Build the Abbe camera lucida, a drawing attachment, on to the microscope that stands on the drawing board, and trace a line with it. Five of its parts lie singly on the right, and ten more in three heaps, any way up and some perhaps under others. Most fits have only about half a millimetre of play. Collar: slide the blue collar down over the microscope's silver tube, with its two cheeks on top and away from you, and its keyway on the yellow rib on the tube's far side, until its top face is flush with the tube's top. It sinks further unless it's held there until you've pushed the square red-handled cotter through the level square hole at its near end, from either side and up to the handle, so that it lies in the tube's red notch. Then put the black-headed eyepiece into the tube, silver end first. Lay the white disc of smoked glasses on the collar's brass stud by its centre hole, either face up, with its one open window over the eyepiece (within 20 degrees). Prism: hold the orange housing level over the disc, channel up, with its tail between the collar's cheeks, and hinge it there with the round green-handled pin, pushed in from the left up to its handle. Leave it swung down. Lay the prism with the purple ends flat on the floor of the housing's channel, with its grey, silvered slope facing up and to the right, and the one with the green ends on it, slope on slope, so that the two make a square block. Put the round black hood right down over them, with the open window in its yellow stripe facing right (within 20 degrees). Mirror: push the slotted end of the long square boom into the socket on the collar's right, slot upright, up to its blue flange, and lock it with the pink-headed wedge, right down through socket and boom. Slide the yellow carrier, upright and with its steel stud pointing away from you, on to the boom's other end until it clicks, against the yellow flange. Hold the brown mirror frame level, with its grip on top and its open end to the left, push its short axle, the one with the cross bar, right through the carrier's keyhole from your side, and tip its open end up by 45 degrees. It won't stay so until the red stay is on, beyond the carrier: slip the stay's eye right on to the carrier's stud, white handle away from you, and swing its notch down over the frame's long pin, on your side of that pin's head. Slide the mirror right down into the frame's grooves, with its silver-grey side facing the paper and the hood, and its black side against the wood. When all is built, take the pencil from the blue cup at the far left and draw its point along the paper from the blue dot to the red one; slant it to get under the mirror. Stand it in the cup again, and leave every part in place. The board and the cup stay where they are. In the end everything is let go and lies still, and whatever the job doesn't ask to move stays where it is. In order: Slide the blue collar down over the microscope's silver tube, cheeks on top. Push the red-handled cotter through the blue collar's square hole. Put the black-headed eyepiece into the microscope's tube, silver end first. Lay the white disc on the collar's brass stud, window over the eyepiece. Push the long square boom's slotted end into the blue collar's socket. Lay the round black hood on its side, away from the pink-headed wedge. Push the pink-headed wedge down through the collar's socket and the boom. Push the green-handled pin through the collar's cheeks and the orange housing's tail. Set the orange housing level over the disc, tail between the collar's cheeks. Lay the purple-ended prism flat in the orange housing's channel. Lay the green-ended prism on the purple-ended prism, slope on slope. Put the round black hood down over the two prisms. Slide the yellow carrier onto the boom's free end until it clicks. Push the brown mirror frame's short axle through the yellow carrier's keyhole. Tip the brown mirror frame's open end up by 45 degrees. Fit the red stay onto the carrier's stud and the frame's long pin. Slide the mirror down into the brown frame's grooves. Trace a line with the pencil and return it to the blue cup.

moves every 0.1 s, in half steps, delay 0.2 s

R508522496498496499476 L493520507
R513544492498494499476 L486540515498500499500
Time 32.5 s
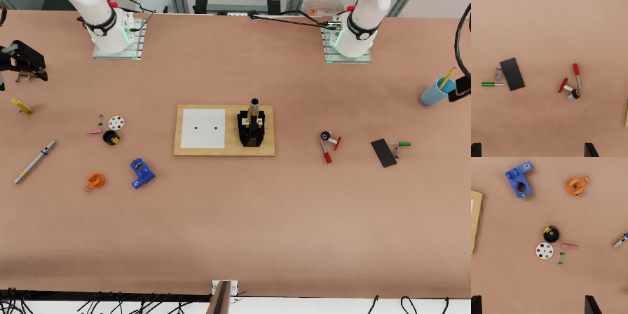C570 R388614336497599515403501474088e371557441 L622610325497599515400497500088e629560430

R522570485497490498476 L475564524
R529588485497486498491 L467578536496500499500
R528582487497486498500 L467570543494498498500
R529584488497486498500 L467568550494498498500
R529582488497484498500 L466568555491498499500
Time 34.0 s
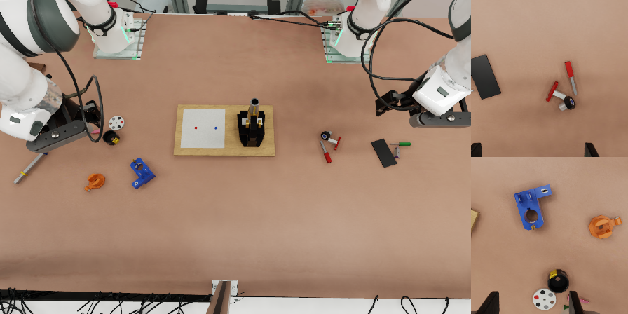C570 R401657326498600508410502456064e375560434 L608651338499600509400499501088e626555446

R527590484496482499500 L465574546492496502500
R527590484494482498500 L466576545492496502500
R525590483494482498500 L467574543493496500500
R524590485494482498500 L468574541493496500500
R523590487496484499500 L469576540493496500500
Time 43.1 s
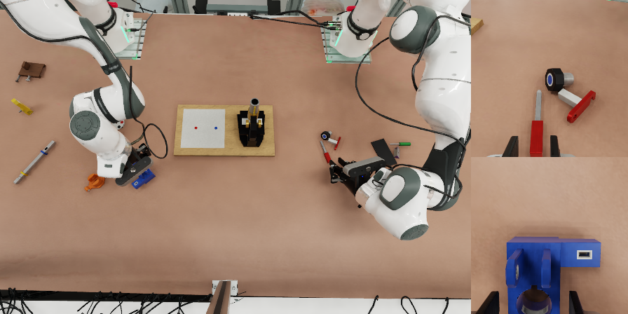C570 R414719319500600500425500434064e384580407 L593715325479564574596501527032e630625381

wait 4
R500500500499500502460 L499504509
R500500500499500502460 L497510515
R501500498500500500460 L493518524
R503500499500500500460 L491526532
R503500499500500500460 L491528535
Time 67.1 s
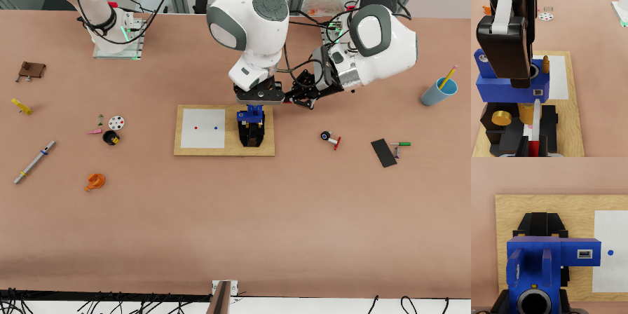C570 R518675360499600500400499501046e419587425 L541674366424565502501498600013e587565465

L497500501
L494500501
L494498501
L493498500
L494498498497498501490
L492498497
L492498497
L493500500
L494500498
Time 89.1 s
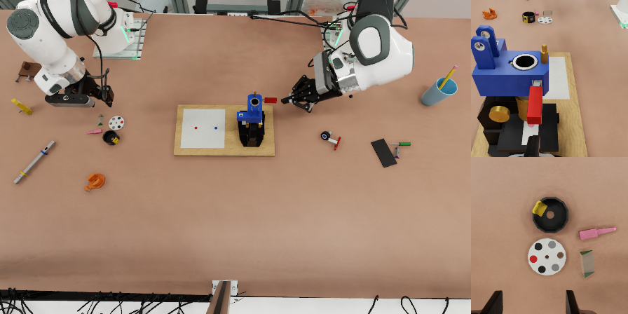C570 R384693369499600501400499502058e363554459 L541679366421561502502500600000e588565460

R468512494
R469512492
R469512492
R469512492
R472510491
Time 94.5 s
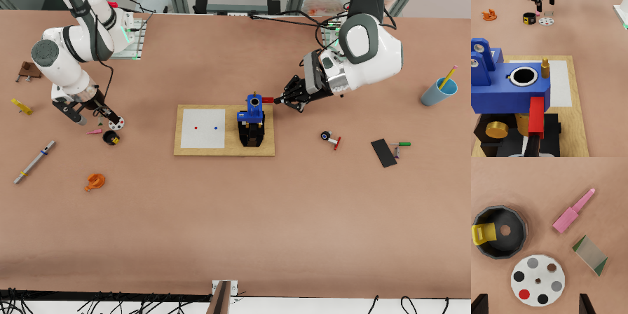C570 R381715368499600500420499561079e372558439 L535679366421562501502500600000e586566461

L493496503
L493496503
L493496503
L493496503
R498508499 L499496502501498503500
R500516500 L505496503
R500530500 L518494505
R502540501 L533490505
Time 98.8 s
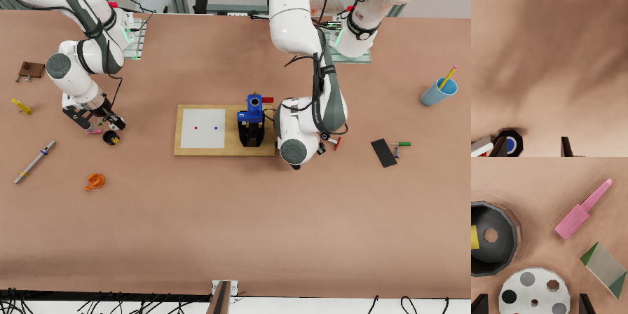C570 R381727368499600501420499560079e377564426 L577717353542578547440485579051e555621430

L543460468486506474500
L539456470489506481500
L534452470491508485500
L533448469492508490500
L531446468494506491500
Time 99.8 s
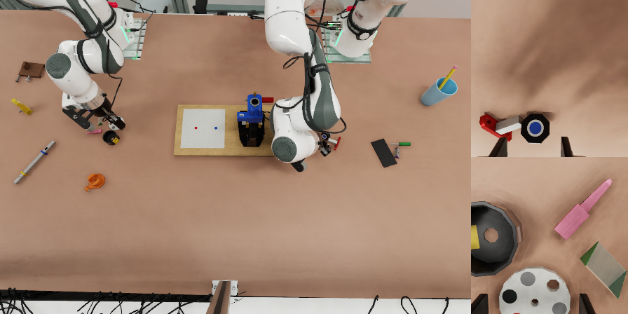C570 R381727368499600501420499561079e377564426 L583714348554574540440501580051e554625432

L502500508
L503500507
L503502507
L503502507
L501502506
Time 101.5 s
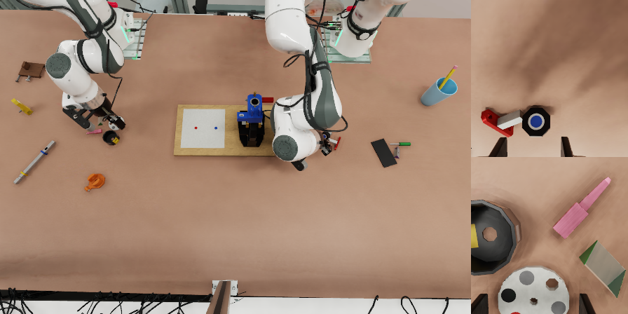C570 R381727368499600501420499561079e377564426 L583713349554574540441499581051e554624433

R498502499500500500460 L516524508
R498500499500500500460 L519532510
R499504502500500500460 L521534512
R496510507503500499460 L518532512
R496512507503500499469 L513524506
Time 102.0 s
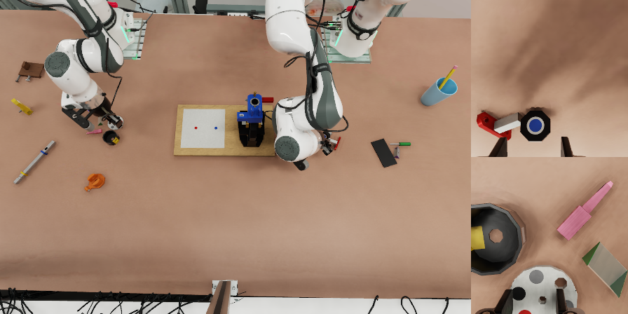C570 R382726367500600499420500561036e377563427 L586715351554573541441499580051e553624433

R497514505503500499480 L509520504
R497514505503500499495 L509520501
R498512503 L509520501
R498512503 L507520500
R498512503 L507520500
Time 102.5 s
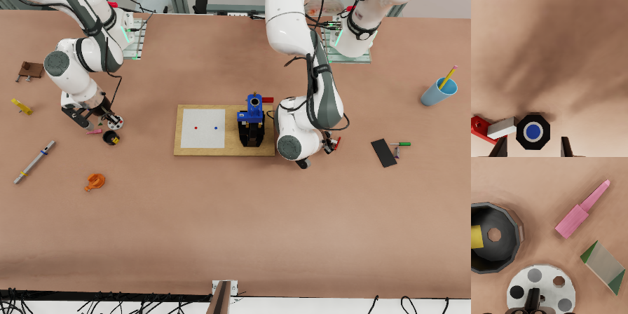C570 R382726368500600499421500561000e377563428 L588719353555573541440499580051e553624435

R498512503 L507522500
R498512503 L506522499
R498512503 L502518497
R498512503 L499516494
R498512503 L497514493
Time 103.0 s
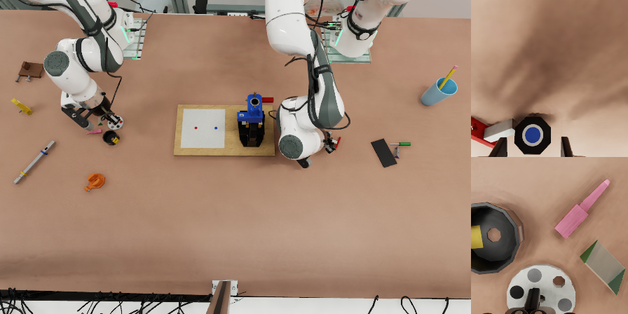C570 R382726368500600499421500561000e377563428 L590720354555573541441499580051e553625435

R498512503 L496512492
R498512503 L500510493
R498512503 L503506492
R498512503 L504502493
R498512503 L506500494
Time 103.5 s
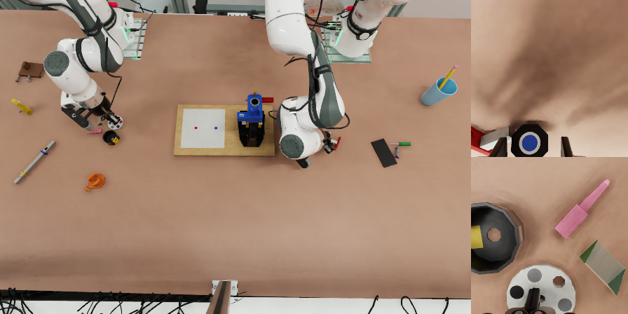C570 R382726368500600499421500561000e377563428 L589722354553574541441499580051e552625436

R498512503 L502498497
R498512503
R498512503
R498512503
R498512503
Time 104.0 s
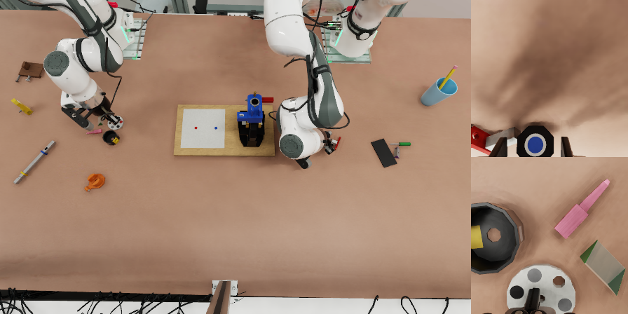C570 R382726368500600499421500561000e377563428 L590722353555574539441500581051e552627436

R498512503
R498512503502498501540 L499500502502500501460
R498512503502498501540 L499500502502500501460
R498512503502498501540 L499500502502500501460
R497514505503498502540 L499500502500500500468
R495514504503500502540 L499500502500500500468
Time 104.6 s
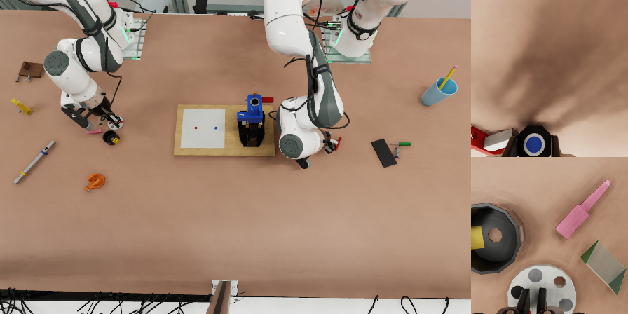C570 R382726368500600499421500561018e377563428 L590722353555574539442500581033e552627436

R496512502502500501540 L499500502500500500468
R497508501502500501531
R498504496500500500519
R502496489498500499507
R505488482
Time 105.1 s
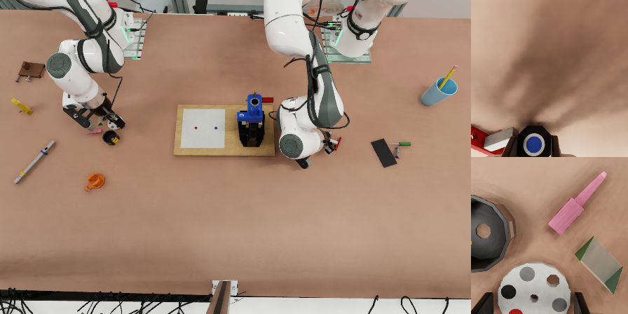C570 R381728370499600502421498561075e377564426 L590722353555574539442500581033e552627436

R506484480
R504486486
R502488494
R500490500
R501492503
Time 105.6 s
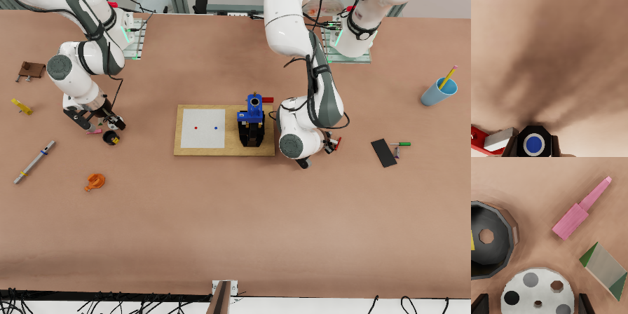C570 R381729368499600501421499561079e378565425 L590722353555574539442500581033e552627436

R502492504
R501494506
R502496508
R501486510
R499476509
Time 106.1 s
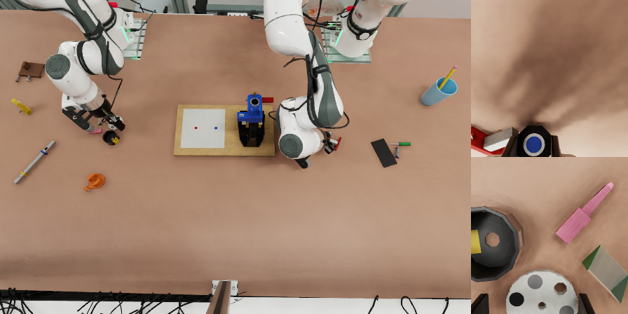C570 R381727367500600500421500561079e377564426 L590722353555574539442500581033e552627437

R500460507
R498448506
R497454508
R497458508
R501464510
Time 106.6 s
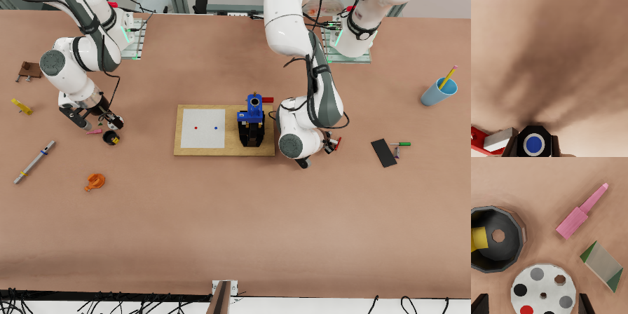C570 R381723367501600500421501561079e375562430 L590722353555574539442500581033e552627437

R499470509
R500474507
R498482506
R498484506
R498484506
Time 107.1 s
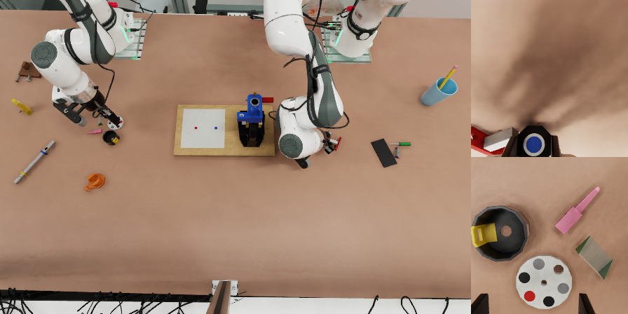C570 R381716368502600500421501561079e372559437 L590722353555574539442500581033e552627437

R497482505
R498480503
R498484503
R498490503
R497496505
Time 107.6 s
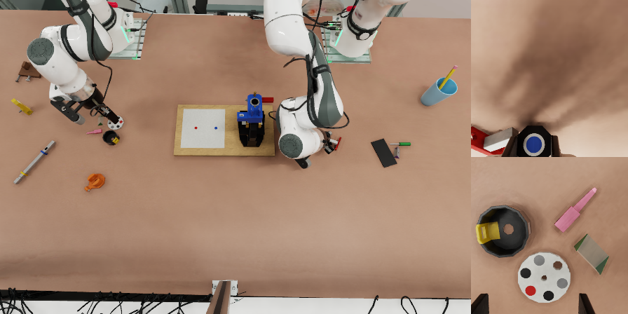C570 R382713368502600500421501561079e371557440 L590722353555574539442500581033e552627437

R497498505501500506500
R498500503
hold
hold
hold
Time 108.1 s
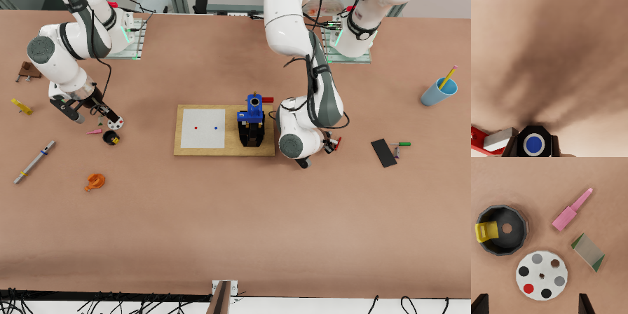C570 R381712368500600500421500561079e371557441 L590722353555574539442500581033e552627437

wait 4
R497506501 L498492499
R496510502 L498484499
R493516503500502500500 L498466499
R492522502 L498448499
R493520500 L493424500496498502490
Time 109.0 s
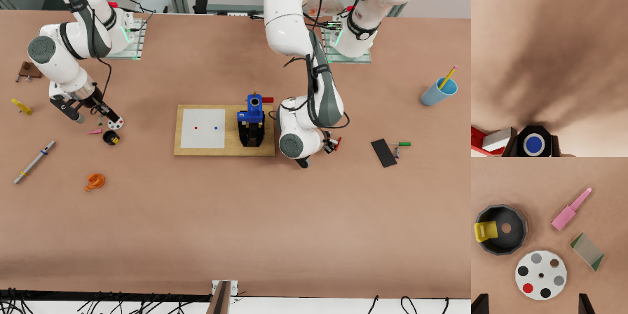C570 R381712369500600501421499561079e371557442 L590722354554574539442500581033e552626437

R495518497 L487404501492494504490
R496516495 L475396505486490510490
R496516492 L463394509481488514490
R496516492 L466416511482488512490
R497516493 L457424515478486515490
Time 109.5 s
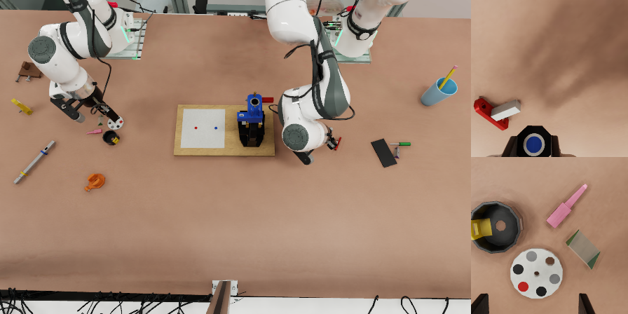C570 R381713370499600501421499561079e371557441 L587710353551578537440502580033e552620440

R496514495 L449428512473484518490
R498508496 L451438506473486518490
R501502496 L445434504471486522490
R501498496 L438432503469484522490
R502496494 L443438499471484522490
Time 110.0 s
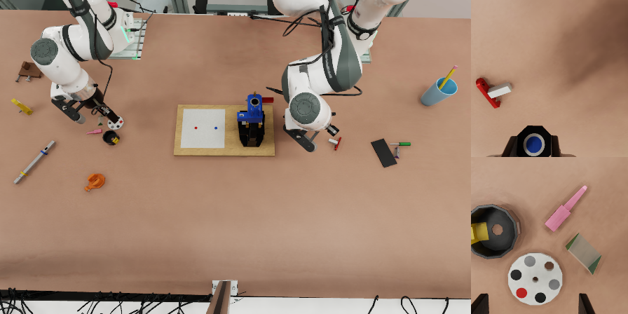C570 R380715369499600500422499562079e372558439 L579696356541586530433506574033e553609450

R502496494 L437434497469484522490
R503496495 L433430497467484524490
R504496498 L438436495469486522490e516468566
L435432498469486522490e518470571
L427428498467484524490
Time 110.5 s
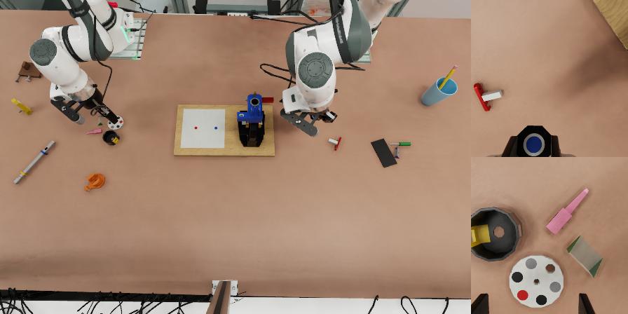C570 R380715368499600500421500562079e372558439 L569685357528594518425510566033e555602462

L432432498470484523490
L427430498467484524490
L423428497466484526490
L430434494469486522490
L426430497467486521490
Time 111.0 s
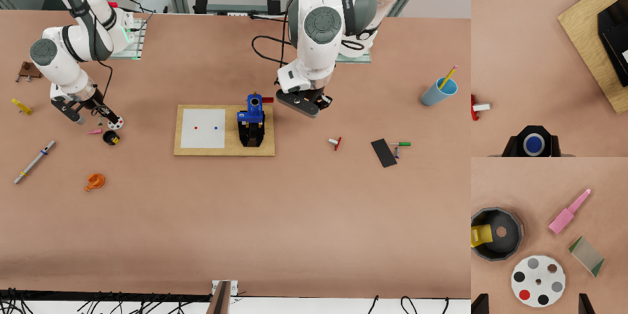C570 R380715368500600500421500561079e372558439 L558675359515599504418511556033e558597474

L422426494464486522490
L428432493466486519490
L424430495464486519490
L420432495462484518490e507544574
L429436492463486516490e502548566
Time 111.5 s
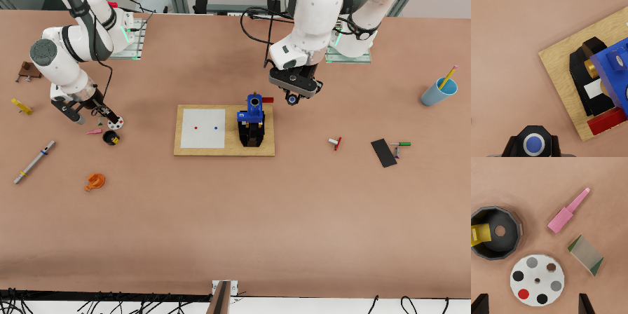C570 R380715369499600500421499561079e372558439 L545666361502599489411507546033e562596486

L421442496460486517490
L414444496459484519490
L427452495464486515490
L428462496462486514490
L432470494463488512490
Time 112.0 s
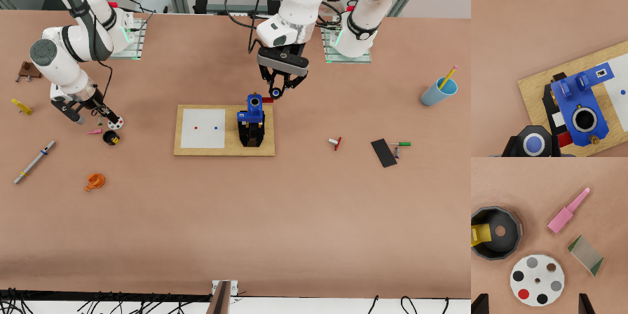C570 R380715369499600500421499561079e372558439 L531659362492596473406502535033e565598496

L441476492466490511490
L451490491471492507490
L459496490475494505490
L467496488481496504490
L474496488483498503490
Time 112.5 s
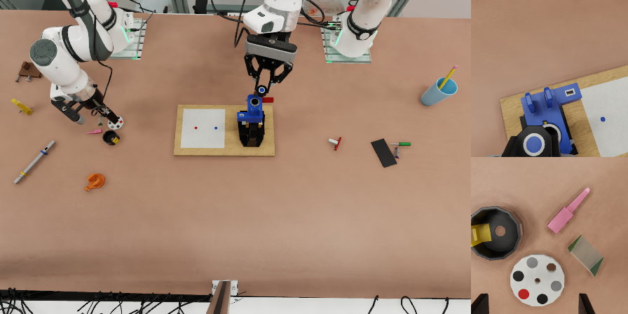C570 R380715369499600500421499561079e372558439 L521659363487591459404499528033e566606504

L481494490486498503490
L482492491486500503490
L482494491487500501490
L481494492487502501490
L481492492487502501490e495534511
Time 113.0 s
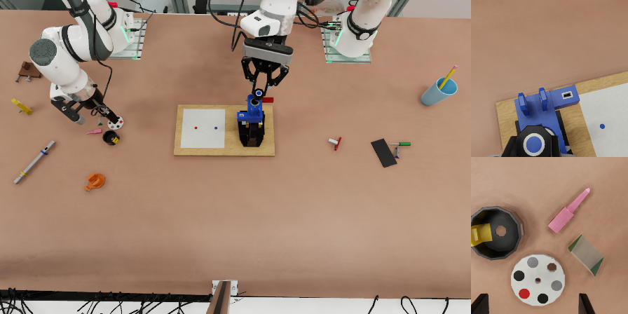C570 R380715368500600500421499561079e372558439 L520663363487589456403499526033e565610505

L482490491487502501490
L483488493487502501490
L482484495490502501490
L480482494490502501490
L480482494492502502490
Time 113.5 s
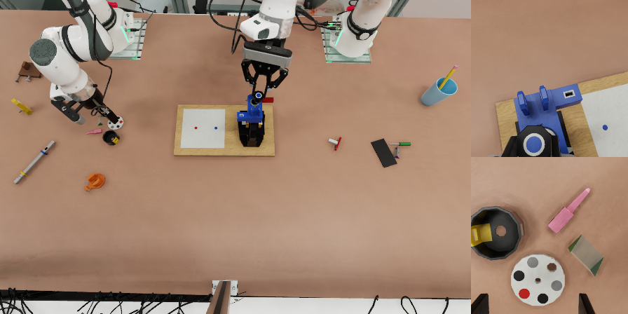C570 R380715368500600500421499561079e372558439 L520665363487589455403499526033e565610506

L480482494492502502490
L480482494492502502490
L480482494492502502490
L483482493490502501490
L487482494491502499490
L490484493494500498490
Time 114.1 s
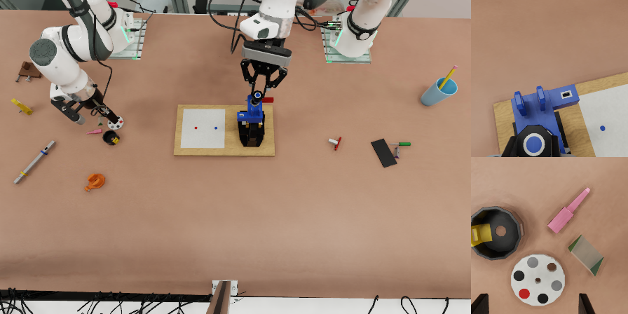C570 R380715368500600500421499562079e372558439 L519665363486588455403498526033e565611506

L494490494
L498496496
hold
hold
hold
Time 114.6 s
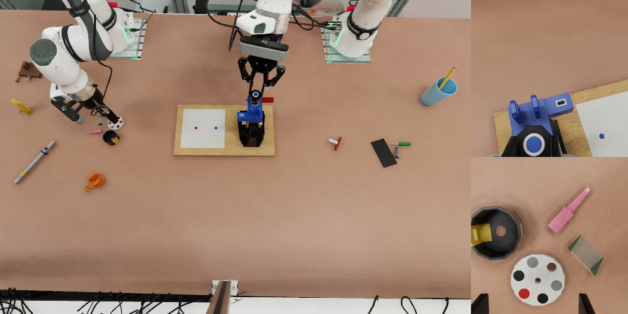C570 R380715369500600500421499562079e372558439 L517663362487586450404501527033e564615507

hold
hold
hold
hold
hold
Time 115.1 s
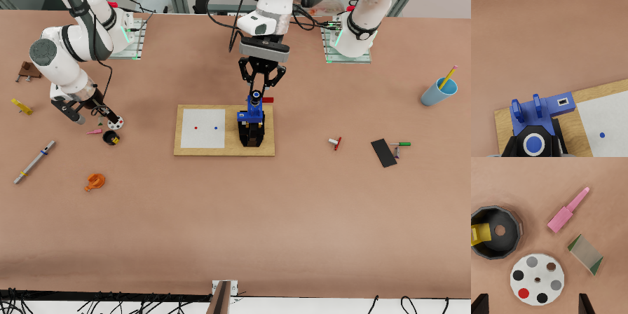C570 R380715369500600501421499562079e372558439 L518663362487586451403500526033e564615507

L498500503
L498502503
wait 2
R500510500 L499502504
R500518500 L499504504
R500532500 L499506504
R499544497 L499506504499500502490
R499552494 L499508504
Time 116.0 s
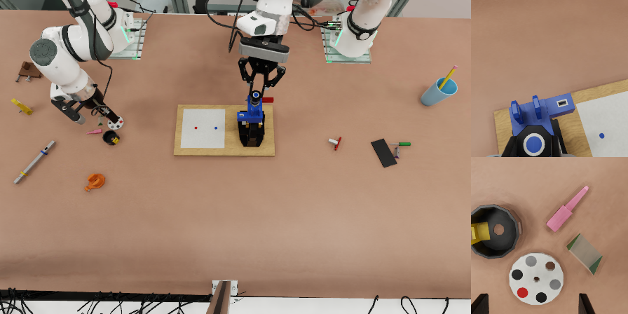C570 R380715369500600501421499562079e372558439 L517663362487587452403500526033e564615506

R496558492 L501508506
R494558491 L501508506
R493554488 L501506506
R494544487 L501504506
R495538482 L501506506
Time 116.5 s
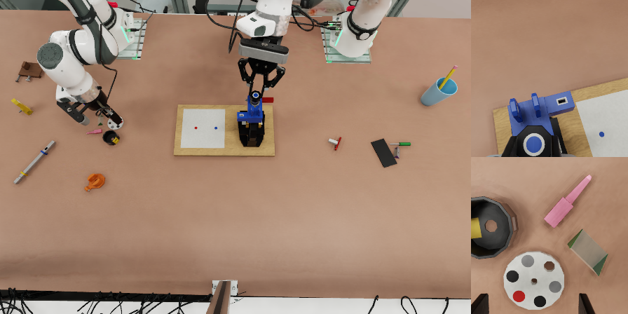C570 R381721371500600501422500563079e374560434 L517664362487587452403500526033e564615506

R496536481 L501508506
R496532481 L502506504
R496528481 L503506502
R497524483 L504508501
R497520483 L506508502
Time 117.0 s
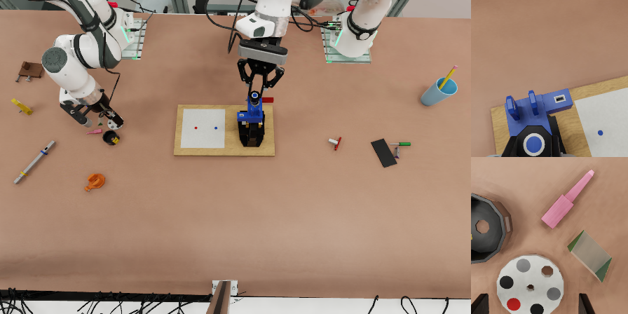C570 R381725371500600501422499563079e376562430 L517665362487587453403499526033e564615507

R497518483 L506510502
R497518483 L507512500
R497518486 L508514503
R498514489 L508514503
R499510494 L509514504
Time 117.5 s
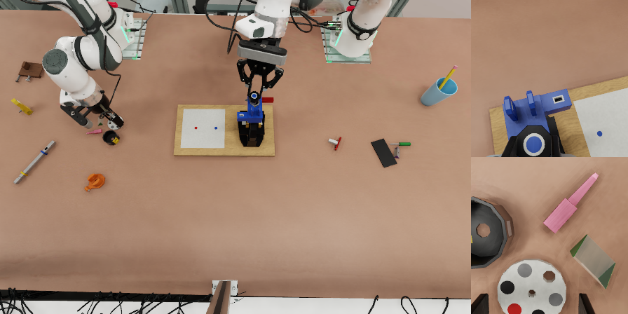C570 R380726370500600500422500562079e376563428 L516665362486587452403499526033e564615507

L509514504
L509514504
R502494501 L509514504
R501492503 L511514505
R501492503 L511514505
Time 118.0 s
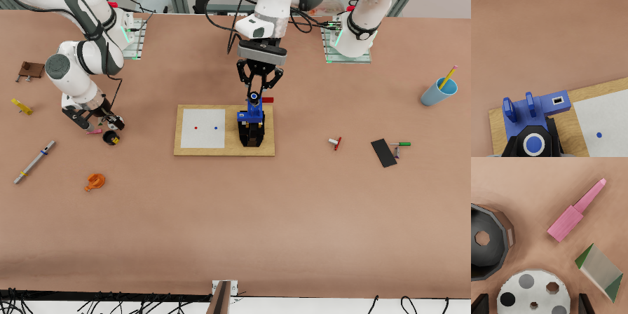C570 R380728369499600501421499561079e377564425 L516665362486586452403499526033e564615507

R501492503 L509514504
R501492503 L509514504
R501492503 L509514504
R501494503 L509514504
R499494504 L509514504
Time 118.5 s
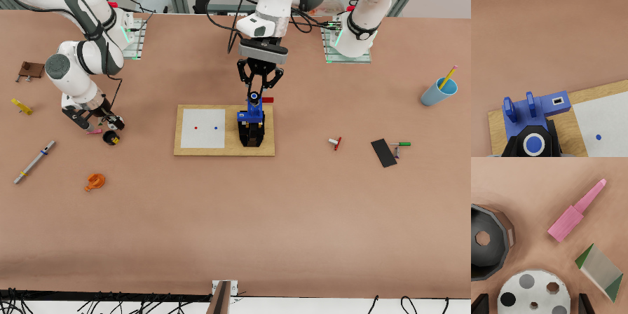C570 R380728368499600501421499561079e377564425 L516665362485585450403498526033e565615508

R499496504 L509514504
R498498506 L509514504
R497500508 L509514504
R497500508 L509514504
R499500504 L509514504
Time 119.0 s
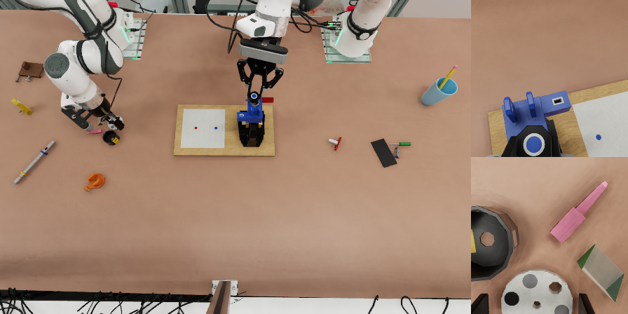C570 R380728368500600500421500561079e377564426 L516665362485585450403498526033e565615508

L509514504
L509514504
L509514504
R500500500502500501460 L508508503
R500500500502500501460 L506504502501500498490
R500500500502500501460 L504498501
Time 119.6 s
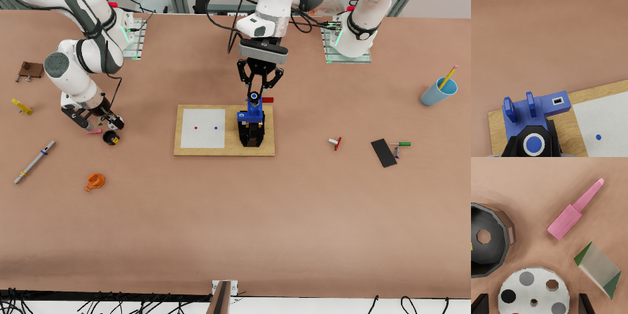C570 R380727369500600500421500562079e377564426 L516665362485585450403498526033e565615508

R499500497500500500460 L502490501
R499502497500500500460 L504484501
R499502497500500500460 L506478502
R499502497500500500460 L506476502
L511472502
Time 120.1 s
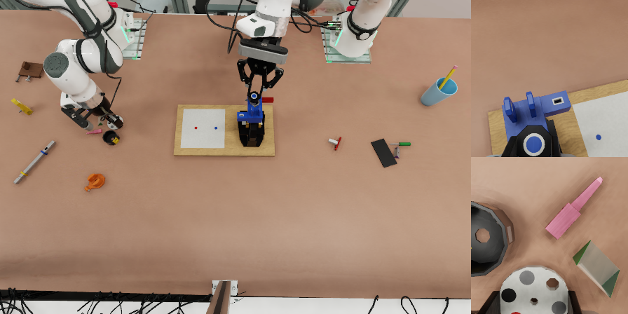C570 R380727369500600501421499562061e377564427 L516665362485585450403498526033e565615508

L512468503
L511472505
L509476504
L507482504
L505486503
L505484503
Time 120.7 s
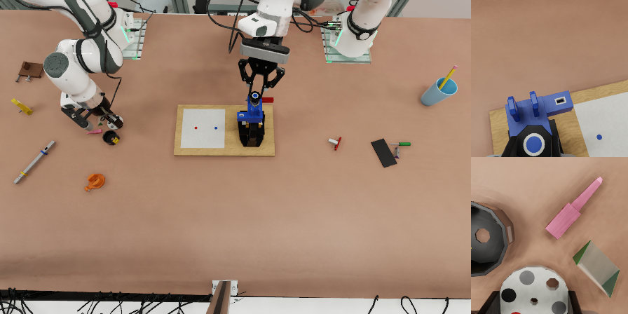C570 R380727369500600501421499562061e377564427 L517665362485586450403498525033e565615508

L503484502
L503482502
L502482501
L502482501
L502482501
L502482501
L503484499
L503488499
L501494498
hold
